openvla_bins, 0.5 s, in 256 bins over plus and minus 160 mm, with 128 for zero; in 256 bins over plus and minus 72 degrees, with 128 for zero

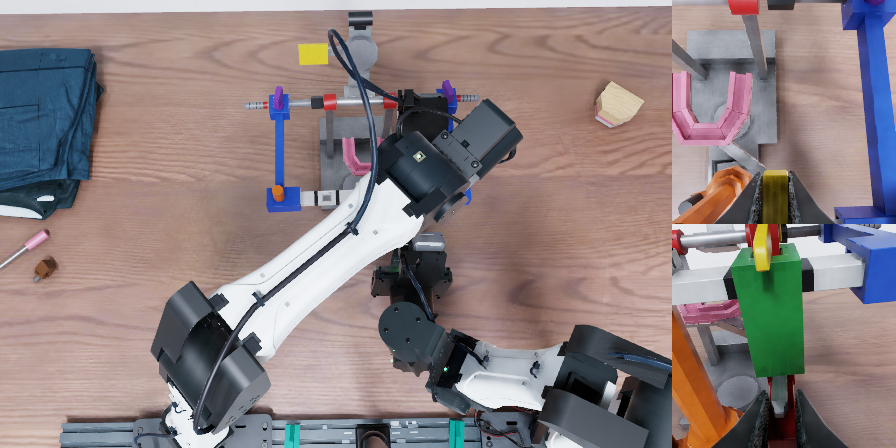R 101 9 801, 0 -89 46, 100 3 5, 12. L 99 -76 747, 0 -24 97, 100 -1 0, 11. Camera 891, 0 -33 -94

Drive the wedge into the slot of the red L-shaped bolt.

127 127 127 129 128 128 81 127 129 127 127 128 128 79
